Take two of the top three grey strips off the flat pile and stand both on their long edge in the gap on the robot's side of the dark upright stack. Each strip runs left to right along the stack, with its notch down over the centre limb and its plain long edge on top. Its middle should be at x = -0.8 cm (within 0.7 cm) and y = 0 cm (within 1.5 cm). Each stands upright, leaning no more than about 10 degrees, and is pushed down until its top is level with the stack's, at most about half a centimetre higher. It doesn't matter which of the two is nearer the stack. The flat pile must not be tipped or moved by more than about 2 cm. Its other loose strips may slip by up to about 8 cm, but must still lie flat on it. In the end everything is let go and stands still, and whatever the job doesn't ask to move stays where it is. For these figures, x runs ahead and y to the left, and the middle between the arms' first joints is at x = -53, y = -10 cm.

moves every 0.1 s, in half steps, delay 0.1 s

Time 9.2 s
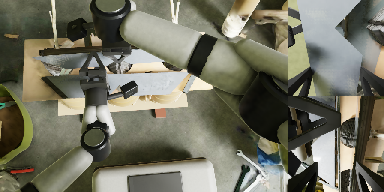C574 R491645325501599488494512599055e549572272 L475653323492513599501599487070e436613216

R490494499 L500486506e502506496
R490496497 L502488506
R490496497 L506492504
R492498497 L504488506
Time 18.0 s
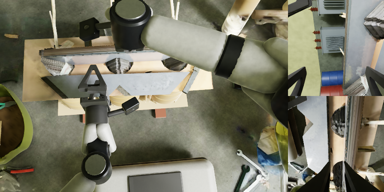C574 R498642327500600501492499600019e561571273 L476651312492509599500600491089e440622197

R504506496
R504504496
R504506496
R504506496
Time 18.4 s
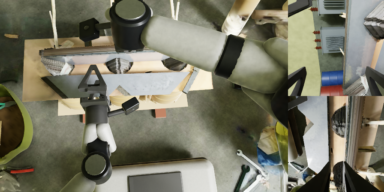C574 R498643327500600501492499600019e561571273 L476651312492509599500600491089e440622197

R504506496
R504504496
R504504496
R504504496
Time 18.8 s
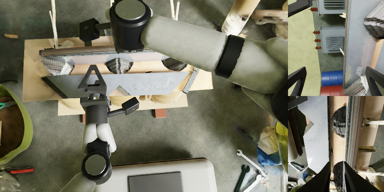C574 R498643327500600501492499600019e561571273 L476651312492509599500600491089e440622197

R504504498
R504504498
R504504498
R502504496
R504504496
R504504498
R504504498
done
